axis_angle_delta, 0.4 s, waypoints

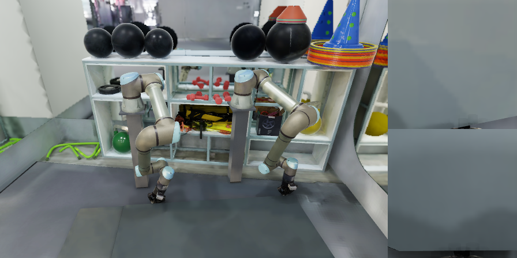R -243 -680 -869, 0 0 -100, 0 100 0, 0. L -244 269 -866, 0 40 -91, -1 91 40, 0. Camera -1486 89 349, 89 -8 -45, -9 -100 0

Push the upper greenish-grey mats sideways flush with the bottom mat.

right position: -0.5 -0.1 0.0; rotation: -0.43 0.88 -0.20 0.3
left position: -0.8 -0.1 0.1; rotation: -0.01 1.00 -0.06 0.6
